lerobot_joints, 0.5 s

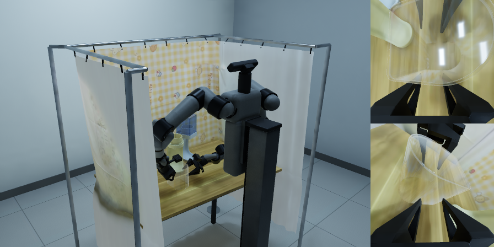R joints -10 36 -62 -90 -22 -13 -6, 321 74 61, 30 84 -44, 86 -5 50, 46. L joints -20 71 -60 -106 -7 -3 -24, 324 193 68, 21 -50 -84, -96 3 -27, 46. Camera -989 1159 981, 73 -60 -34, -64 -77 0
{"right_j1.pos": -9.6, "right_j2.pos": 36.0, "right_j3.pos": -62.3, "right_j4.pos": -90.4, "right_j5.pos": -21.7, "right_j6.pos": -12.7, "right_j7.pos": -6.3, "right_grip.pos": 51, "left_j1.pos": -20.1, "left_j2.pos": 70.8, "left_j3.pos": -60.5, "left_j4.pos": -105.7, "left_j5.pos": -6.9, "left_j6.pos": -3.4, "left_j7.pos": -23.8, "left_grip.pos": 51}

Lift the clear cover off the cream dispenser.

{"right_j1.pos": -10.1, "right_j2.pos": 40.3, "right_j3.pos": -62.1, "right_j4.pos": -92.4, "right_j5.pos": -20.5, "right_j6.pos": -15.7, "right_j7.pos": -6.8, "right_grip.pos": 51, "left_j1.pos": -19.4, "left_j2.pos": 72.3, "left_j3.pos": -59.6, "left_j4.pos": -104.1, "left_j5.pos": -6.1, "left_j6.pos": -9.3, "left_j7.pos": -24.4, "left_grip.pos": 51}
